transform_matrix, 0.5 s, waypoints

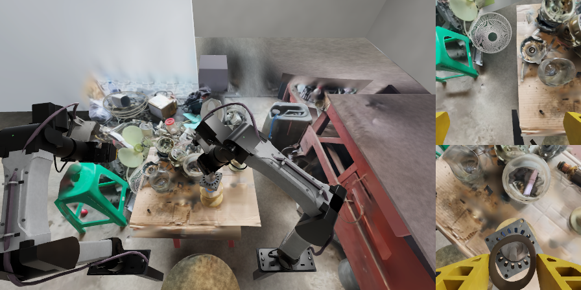R 253 -25 284, 36 33 -87, 66 -75 -1, 35. L 271 349 311, 48 -2 -88, -3 -100 1, 92. Camera -113 -47 829, 63 -2 -78, -1 -100 1
right matrix: 0.659 0.661 0.359 0.253 0.572 -0.750 0.332 -0.025 0.489 -0.013 -0.872 0.284; gripper: 0.035
left matrix: 0.877 -0.025 0.479 0.271 -0.019 -1.000 -0.018 0.349 0.480 0.007 -0.877 0.311; gripper: 0.092

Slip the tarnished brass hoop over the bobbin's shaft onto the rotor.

right matrix: 0.662 0.640 0.391 0.251 0.568 -0.768 0.295 -0.028 0.489 0.027 -0.872 0.263; gripper: 0.000
left matrix: 0.878 -0.025 0.479 0.270 -0.019 -1.000 -0.019 0.349 0.479 0.007 -0.878 0.311
